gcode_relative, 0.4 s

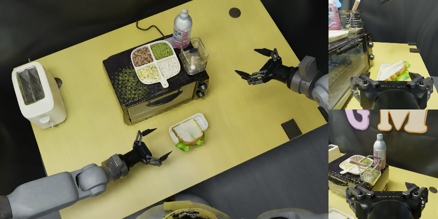R 536 -263 341, 63 60 -50, 69 -72 0, 101. L 329 16 148, 47 -82 -33, -87 -50 0, 101. Camera 84 35 1249, 31 -2 -95, -7 -100 0

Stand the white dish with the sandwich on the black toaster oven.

T1 G91 G1 X0.0 Y0.0 Z0.0 A0.0 B0.0 C0.0 S101.8
T2 G91 G1 X3.8 Y9.2 Z-51.1 A-1.1 B-0.5 C-3.8 S101.5
